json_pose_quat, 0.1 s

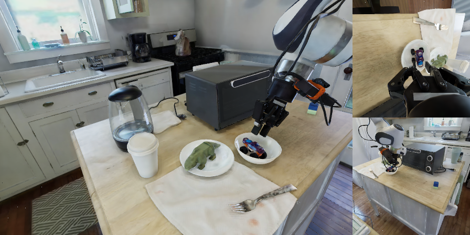R 524 -17 82, 11 46 -88, 23 85 47, 38. Camera 297 468 413, 71 -52 -47, -62 -78 -8
{"arm": {"position": [0.524, -0.017, 0.082], "rotation": [0.027, 0.124, 0.962, 0.241], "gripper": 0.038}}

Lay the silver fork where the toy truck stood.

{"arm": {"position": [0.494, 0.007, 0.103], "rotation": [0.015, 0.297, 0.934, 0.199]}}
